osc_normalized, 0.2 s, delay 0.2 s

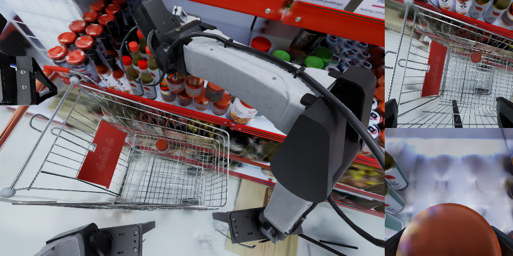R 470 -42 207, 74 -27 -62, -35 -94 -1, 64. L 276 264 319, 49 -1 -87, -5 -100 -1, 87. Camera 56 6 562, 44 -10 -89, -11 -99 5

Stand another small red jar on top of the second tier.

[-0.015, 0.003, 0.013, -0.003, 0.011, 0.001, -0.87, 0.000, 0.000, 0.000, 0.000, 0.000, 0.000, -0.76]
